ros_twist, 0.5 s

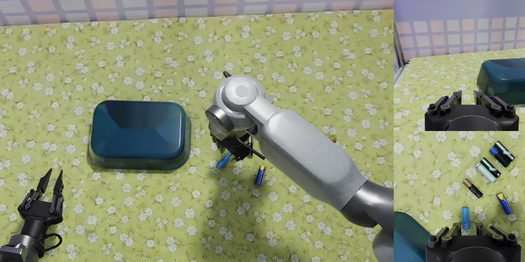R 474 -137 45, -2 3 -100, -77 -64 0, 25. L 453 247 71, 92 -21 -34, -22 -97 0, 25. Camera 150 -45 1223, 31 -2 -95, -7 -100 0

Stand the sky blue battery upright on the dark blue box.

right_twist: {linear: {x: 0.000, y: 0.001, z: -0.014}, angular: {x: 0.00, y: 0.00, z: 0.02}}
right_gripper: {position: 0.030}
left_twist: {linear: {x: 0.000, y: 0.000, z: 0.000}, angular: {x: 0.00, y: 0.00, z: 0.00}}
left_gripper: {position: 0.025}
